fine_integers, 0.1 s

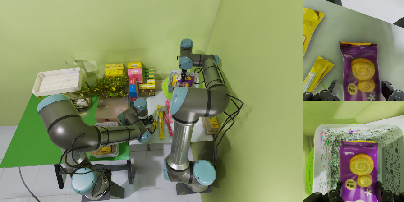R 681 -323 184, -1 -7 -100, -97 23 0, 59. L 376 0 22, 1 0 -100, -31 95 0, 79. Camera -135 -48 1098, 56 -1 -83, -6 -100 -2
68104,-32288,18383,19088,-24245,719,5854,37554,12,2201,-4939,30950,-26,7949

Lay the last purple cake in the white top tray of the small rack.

68111,-32367,17083,19066,-24248,671,5860,37458,181,1578,-4950,31037,-9,5650
